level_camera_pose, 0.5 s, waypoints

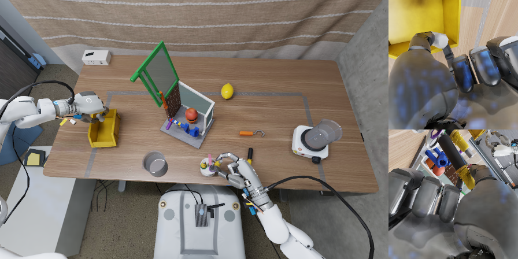R 73 716 194, -91 31 28, -31 -5 -95, 16, tips -51 -150 234, -50 -175 235, -26 -143 137, -5 -145 133, 14 -152 126. L -428 748 413, -29 94 19, 62 3 79, 18, tips -56 156 215, -58 184 217, -29 154 120, -8 155 117, 11 162 110. Camera 863, -2 91 42, 100 2 0
R518679298409531528469495405016t500500500i500500500m500500500r500500500l500500500 L393687353471594519562503579018t500500500i500500500m500500500r500500500l500500500

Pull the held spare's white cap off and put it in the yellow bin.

R518679298409531528469495405010i500499500 L388691355471595515555504583013
